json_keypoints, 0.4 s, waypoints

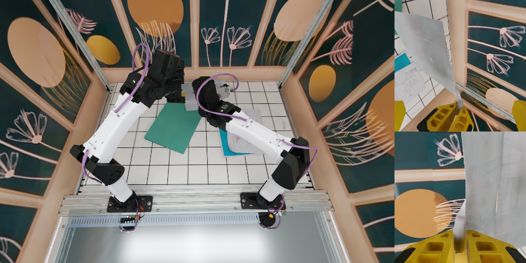R 422 -42 346, 98 -2 -21, -21 -3 -98, 8. L 392 48 374, 75 -31 -58, 61 -2 79, 93. Camera -106 -2 845, 50 -1 -87, -2 -100 0
{"right": {"points": [304.4, -40.3, 370.4, 424.7, -42.0, 359.3, 418.8, -42.9, 331.7]}, "left": {"points": [301.2, 85.0, 444.1, 425.8, 47.0, 419.1, 357.3, 49.5, 329.3]}}

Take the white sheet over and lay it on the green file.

{"right": {"points": [303.1, -42.6, 375.0, 422.6, -43.7, 360.2, 418.5, -44.4, 340.7]}, "left": {"points": [334.4, 72.2, 418.1, 459.4, 34.2, 394.8, 392.0, 36.4, 304.1]}}
